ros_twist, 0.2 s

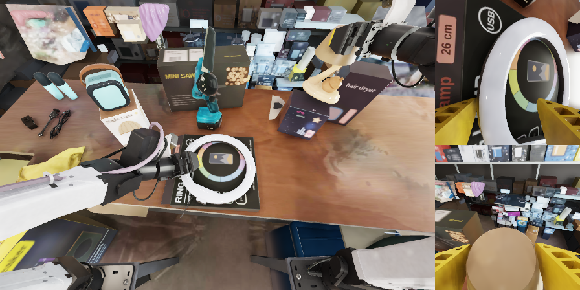R 519 -354 361, 93 27 -24, 27 -96 -1, 73. L 301 83 63, 43 -54 -73, -2 -81 59, 71. Camera 63 -7 548, 54 -2 -84, -2 -100 1

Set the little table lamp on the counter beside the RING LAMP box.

right_twist: {linear: {x: -0.012, y: 0.009, z: 0.002}, angular: {x: 0.00, y: 0.00, z: 0.00}}
right_gripper: {position: 0.033}
left_twist: {linear: {x: -0.003, y: 0.012, z: 0.004}, angular: {x: 0.00, y: 0.00, z: 0.00}}
left_gripper: {position: 0.074}
